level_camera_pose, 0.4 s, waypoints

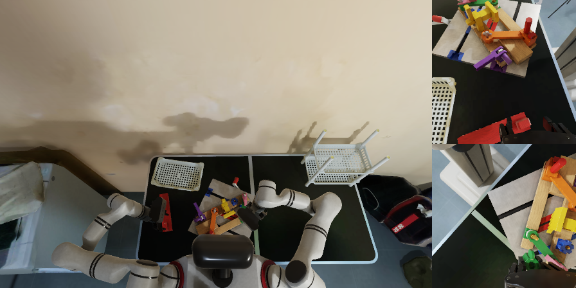R 175 1132 279, 0 100 1, -69 -1 72, 24. L -245 1177 255, 33 94 1, -13 5 -99, 59. Camera 1329, 0 87 50, 100 0 0
R544783320500600501431499572024 L439794314533594501487505401059

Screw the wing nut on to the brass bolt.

R535785320500600500421500561000
